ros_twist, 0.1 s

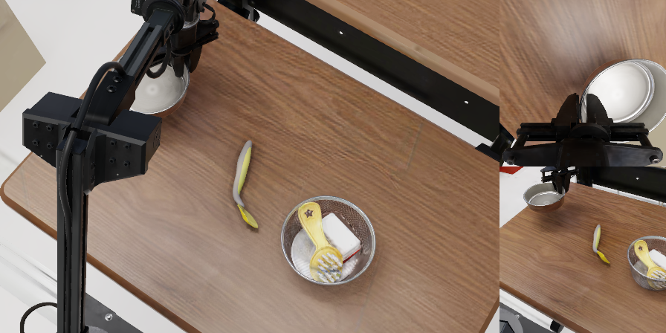R 377 140 78, -10 6 -99, -90 43 12, 7. Camera 9 -200 866, 34 22 -91, 54 -84 0

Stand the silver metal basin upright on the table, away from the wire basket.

twist: {linear: {x: 0.000, y: 0.007, z: 0.001}, angular: {x: 0.00, y: -0.02, z: -0.03}}
gripper: {position: 0.000}
